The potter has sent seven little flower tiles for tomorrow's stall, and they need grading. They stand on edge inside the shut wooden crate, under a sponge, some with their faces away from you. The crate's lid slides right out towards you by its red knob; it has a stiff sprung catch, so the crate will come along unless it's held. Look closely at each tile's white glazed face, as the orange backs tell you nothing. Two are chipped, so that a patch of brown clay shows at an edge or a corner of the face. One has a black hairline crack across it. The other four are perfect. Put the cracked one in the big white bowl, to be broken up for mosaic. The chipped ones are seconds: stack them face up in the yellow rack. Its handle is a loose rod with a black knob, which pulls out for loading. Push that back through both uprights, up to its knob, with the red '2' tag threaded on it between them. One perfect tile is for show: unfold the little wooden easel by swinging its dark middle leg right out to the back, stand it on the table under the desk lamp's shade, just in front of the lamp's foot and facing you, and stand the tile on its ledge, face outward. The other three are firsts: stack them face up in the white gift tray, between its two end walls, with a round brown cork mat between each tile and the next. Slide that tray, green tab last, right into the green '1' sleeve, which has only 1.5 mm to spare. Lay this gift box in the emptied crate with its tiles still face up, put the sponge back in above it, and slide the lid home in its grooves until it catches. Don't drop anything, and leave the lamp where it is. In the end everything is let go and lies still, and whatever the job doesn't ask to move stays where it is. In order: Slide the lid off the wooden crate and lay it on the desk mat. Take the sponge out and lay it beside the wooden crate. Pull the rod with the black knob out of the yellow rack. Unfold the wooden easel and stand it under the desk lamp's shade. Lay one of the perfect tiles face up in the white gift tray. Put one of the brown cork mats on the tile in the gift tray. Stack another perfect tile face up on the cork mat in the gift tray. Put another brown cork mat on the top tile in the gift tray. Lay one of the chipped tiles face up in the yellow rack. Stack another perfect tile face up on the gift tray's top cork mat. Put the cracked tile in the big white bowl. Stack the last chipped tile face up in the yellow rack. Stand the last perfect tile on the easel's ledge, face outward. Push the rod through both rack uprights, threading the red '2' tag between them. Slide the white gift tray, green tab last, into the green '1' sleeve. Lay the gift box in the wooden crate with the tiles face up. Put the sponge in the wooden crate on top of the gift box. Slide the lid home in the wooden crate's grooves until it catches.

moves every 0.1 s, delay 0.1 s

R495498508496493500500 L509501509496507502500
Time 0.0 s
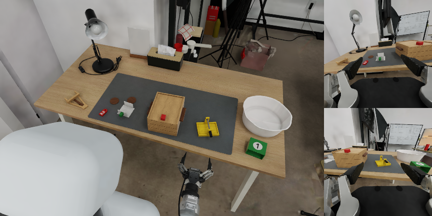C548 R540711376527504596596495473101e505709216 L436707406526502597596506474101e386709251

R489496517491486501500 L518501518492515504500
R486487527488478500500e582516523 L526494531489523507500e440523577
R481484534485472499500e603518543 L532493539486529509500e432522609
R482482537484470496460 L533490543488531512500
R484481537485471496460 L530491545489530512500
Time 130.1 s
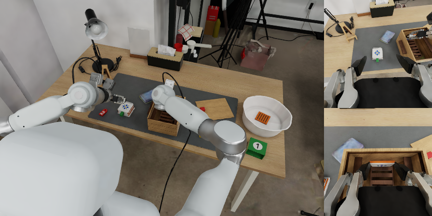C548 R514726463516581557596501473066e555647347 L450690443524568570594501466082e348660361

R500481501 L535504491521506496500
R499473503 L543503491527506495500e505520499
R498466504 L549508485528507495500e512527502
R498463504 L547510486527506495500
R497450503 L545512487527505495500
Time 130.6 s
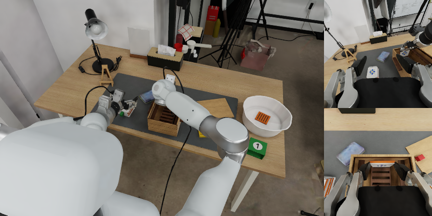C548 R514716464516581556596500472066e557642346 L468686442534525591592511462082e353670360

R497440502 L542511491527504495500
R490435492503499505490 L541513493527502495500
R484438480504499509490 L540511495528501495500e545547504
R478442469503499512490 L542512496529500495500e553548501
R473441464503499514490e526494479 L540511499529499494500
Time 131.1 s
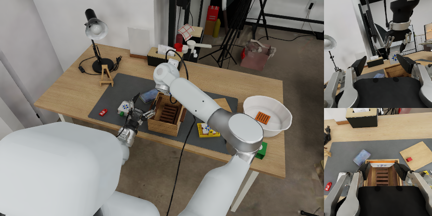C548 R511690456508581557595511472066e562634341 L490684438538468587592520467082e371688364

R478452471503498511490e520499483 L533512501521499496500
R482465479503498509490 L522510503515498498500
R490483489501499504490 L510505502508498499500e519516493
R495489496 L504506502e506511492
R496495499 L498504502
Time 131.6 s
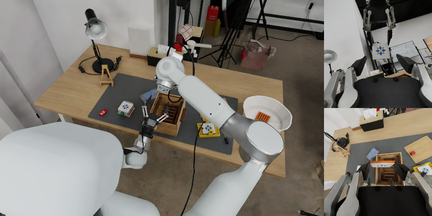C548 R505677447498580560594522473066e569632336 L500686438535447577594523474082e388699364

R496495500
R496495500
R496495500
R498496500
R498498500
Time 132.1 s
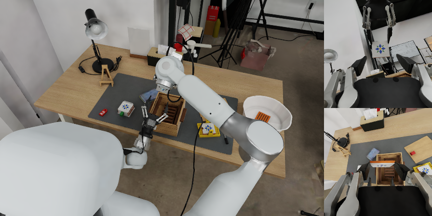C548 R504676447498580560594523473066e569632336 L500687438534447577594523474082e388700363

hold
hold
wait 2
L503494508499500500500
L506488515
L508481521
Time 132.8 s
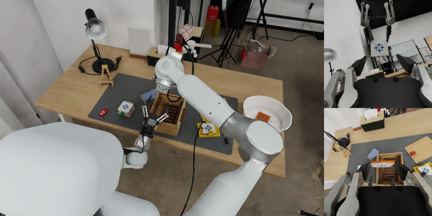C548 R504675447498580560594523473066e569632336 L501686441535448578594523473082e389700363

L508480524500500499500e509498505
L506485519e507500502
L502490513
L501496506500500500460
L500496503500500500460
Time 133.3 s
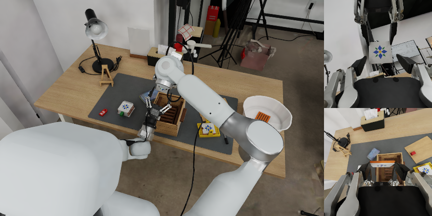C548 R504675447498580560594523473066e569632336 L504680448535448578594522473074e392699365

L500498501500500500460
L500498501500500500460
L500498501500500500460
L500498501500500500460
L500498501
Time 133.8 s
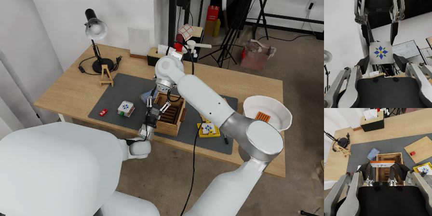C548 R504675447498580560594523473066e569632336 L504680448535448578594522473066e392699365

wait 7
R499501499500500501517
R499501499500500501517
R499501499500500500515
R503502500500500499505
R503502500
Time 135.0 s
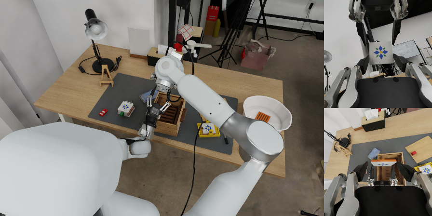C548 R503675447497580560594523474081e569632336 L504680448535448578594522473066e392699366

R503501500
R502501500
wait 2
R501493495 L495504494500499501490
R501485489 L492509488500499503490
R511487481502499500500 L484512498498495513490
